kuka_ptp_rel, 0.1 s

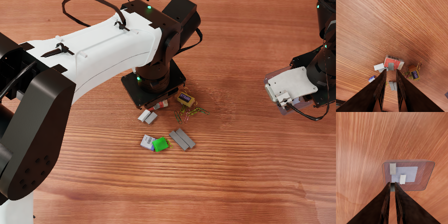R joints -1 106 68 -50 1 -114, 329 -262 40, 3 0 -100, 92 38 3, 12. L joints -34 116 81 -54 0 -66, 311 39 43, 2 -1 -100, 53 -85 2, 23. Camera 12 15 701, 38 0 -92, 2 -100 1

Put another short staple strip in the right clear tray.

R: GRIP(5.4)
L: PTP_REL {A1 0.05, A2 0.40, A3 0.01, A4 0.13, A5 0.06, A6 0.05}
L: GRIP(23.6)
